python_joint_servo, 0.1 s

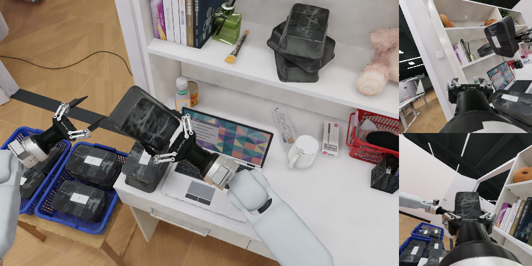R joints -26 66 -29 95 22 11 -15, 501 192 370, 31 93 19, 82 -36 45, 101. L joints 69 -54 -55 -75 -25 -22 57, 575 413 270, 83 -55 12, -47 -79 -40, 81. Camera 87 -55 1003, 55 16 -82, 27 -96 0
right.servo_j([-0.462, 1.150, -0.502, 1.654, 0.382, 0.187, -0.266])
right.gripper.move(0.101)
left.servo_j([1.203, -0.951, -0.961, -1.317, -0.429, -0.390, 0.990])
left.gripper.move(0.081)

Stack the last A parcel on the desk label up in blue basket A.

right.servo_j([-0.459, 1.150, -0.502, 1.656, 0.380, 0.187, -0.266])
right.gripper.move(0.059)
left.servo_j([1.203, -0.947, -0.959, -1.313, -0.429, -0.387, 0.995])
left.gripper.move(0.082)
